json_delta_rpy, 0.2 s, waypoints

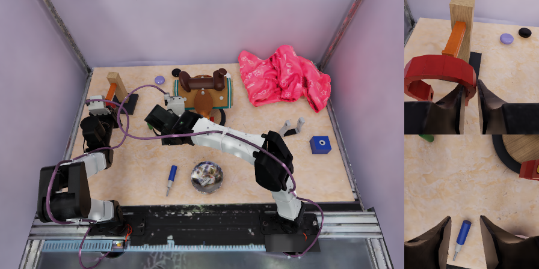R 279 100 146, 58 20 -79, 15 -98 -14, 41. L 406 338 149, 99 3 -10, 4 -99 9, 13. Camera -161 -26 951, 49 2 -87, 0 -100 -3

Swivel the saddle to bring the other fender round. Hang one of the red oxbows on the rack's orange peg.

{"right": {"position": {"x": -69.5, "y": 4.2, "z": -54.4}, "rotation": {"roll": -4.2, "pitch": 25.7, "yaw": -4.9}, "grip": 0.46}, "left": {"position": {"x": 1.2, "y": -0.5, "z": -0.8}, "rotation": {"roll": -0.5, "pitch": 0.4, "yaw": 0.0}, "grip": 0.00}}
